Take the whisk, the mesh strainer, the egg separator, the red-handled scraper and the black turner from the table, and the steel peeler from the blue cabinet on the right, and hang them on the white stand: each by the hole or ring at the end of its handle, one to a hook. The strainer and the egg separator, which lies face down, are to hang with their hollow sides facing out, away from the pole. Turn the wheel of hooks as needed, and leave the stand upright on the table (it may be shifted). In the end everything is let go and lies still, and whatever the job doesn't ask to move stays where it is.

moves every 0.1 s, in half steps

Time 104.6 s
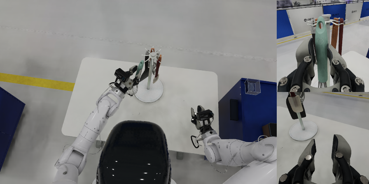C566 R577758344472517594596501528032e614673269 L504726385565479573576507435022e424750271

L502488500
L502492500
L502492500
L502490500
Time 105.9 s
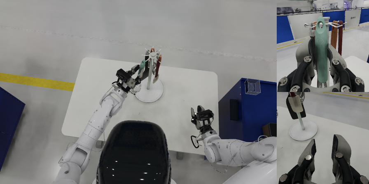C566 R577758344472517594596501528032e614673268 L507727387563471571576507435022e429750273

L511508511
L513510511502500498490
L513508511504500498490
L513510511502500498490
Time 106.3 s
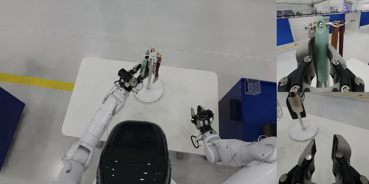C566 R577758344472517594596501528032e614673268 L509728389563468571576507436022e432748276

L511508509503500494490
L511506509507500491490
L511510507506502495490
L511510509507502493490
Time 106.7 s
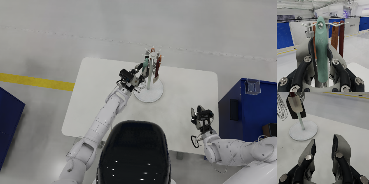C566 R577758344472517594596501528032e614673268 L511729391561460569576506436022e436747278

L509506509511500489490
L511508507505500491490
L506508503
hold
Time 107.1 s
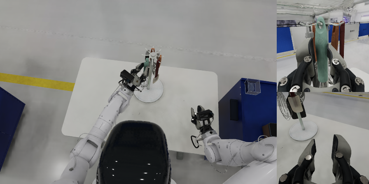C566 R577758344472517594596501528032e614673268 L512729392559455567577504436022e441745281

hold
hold
L500502502504502498517
L502504504507504493517
L502506504504502498513
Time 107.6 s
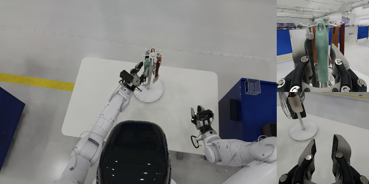C566 R577758344472517594596501528032e614673268 L512729392558452565576504435035e442743282

L502504502
hold
hold
L498504500
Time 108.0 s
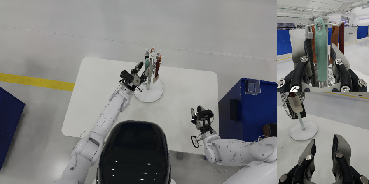C566 R577758344472517594596501528032e614673268 L513730392559452565576504435037e443743282

hold
hold
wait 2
L482500482
L466500464
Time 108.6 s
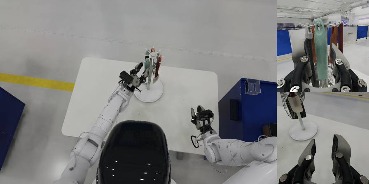C566 R577758344472517594596501528032e614673268 L511729390559452565576505435037e440745280

L455502455
L459500456
L465500462
L470500469
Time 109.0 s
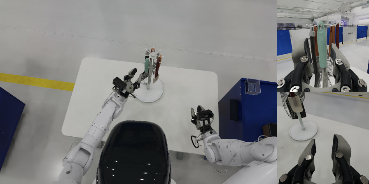C566 R577758344472517594596501528032e614673268 L503730382559452565576505435037e431751272

L480500480
L482500486
L484500486
L485502488
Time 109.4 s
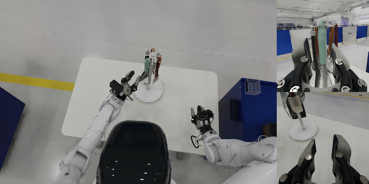C566 R577758344472517594596501528032e614673268 L500730378559452565576505435037e428752268

L487502489
L487500491
L487500491
L487500489
